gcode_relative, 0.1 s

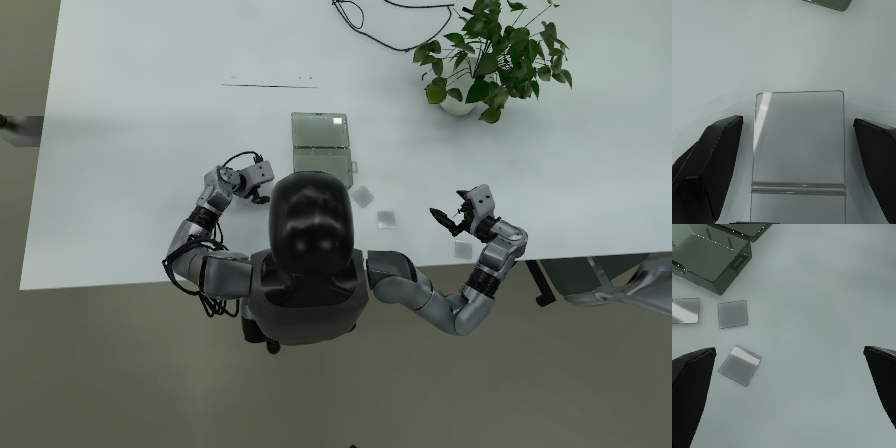R 177 -339 195, 69 43 -59, 51 -86 -3, 82. L 273 91 11, 18 -59 -79, -95 -30 0, 64. Camera -70 53 926, 25 -16 -95, -4 -99 16

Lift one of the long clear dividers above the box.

T2 G91 G1 X0.0 Y0.0 Z0.0 A0.0 B0.0 C0.0 S59.4
